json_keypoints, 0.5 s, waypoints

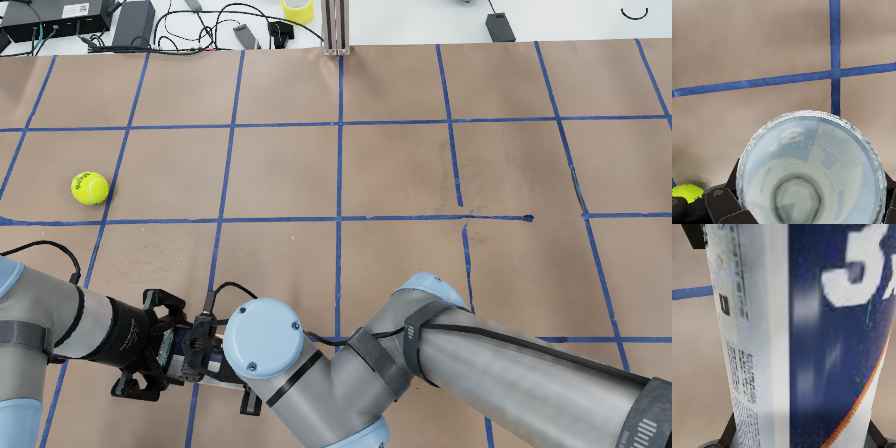R 259 121 54, 3 21 -98, 99 -12 0, 74. L 269 222 116, -4 -33 -94, 99 -12 0, 75. Camera 164 -31 774, 44 4 -90, 0 -100 -4
{"right": {"points": [255.0, 96.0, 171.4, 211.9, 127.2, 54.0, 305.1, 115.8, 54.3]}, "left": {"points": [274.7, 261.2, 229.0, 316.7, 216.1, 115.6, 222.1, 227.5, 115.9]}}

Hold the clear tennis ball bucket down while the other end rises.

{"right": {"points": [251.6, 61.6, 169.0, 227.0, 110.7, 58.9, 281.0, 107.8, 58.8]}, "left": {"points": [258.4, 213.1, 259.0, 284.9, 193.9, 140.3, 229.7, 196.8, 140.4]}}
